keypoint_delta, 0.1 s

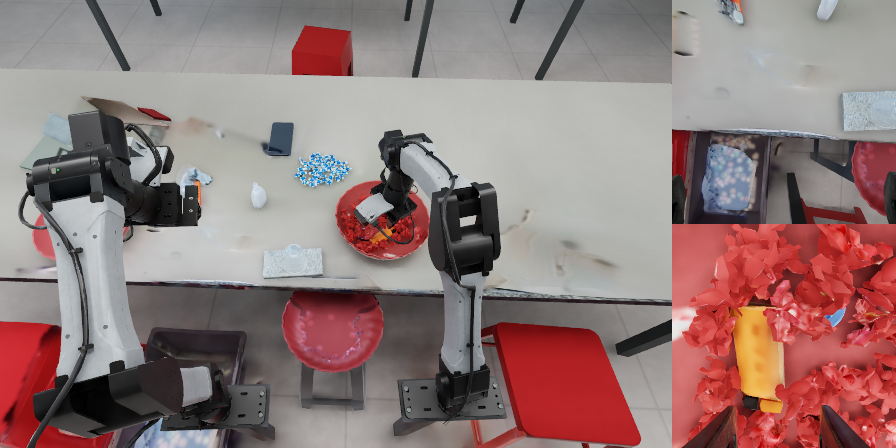R 129 773 531, -12 99 -3, -61 -5 79, 40. L -296 531 378, -1 89 45, 100 -1 4, 98. Camera 844, 0 83 56, 100 0 0

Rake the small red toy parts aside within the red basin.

R498522499510498485502504491 L500500500
